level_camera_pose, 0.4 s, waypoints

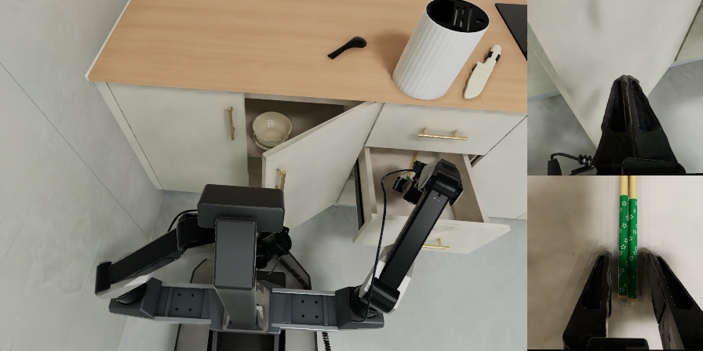R 560 1002 586, 30 75 59, 89 1 -46, 29. L 57 887 413, 31 38 87, 94 0 -33, 0. Camera 797, 1 85 53, 100 -2 0
R640750396530575559589501454029 L514722353531538587594500467000

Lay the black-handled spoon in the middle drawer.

R640747396530575559589501454030
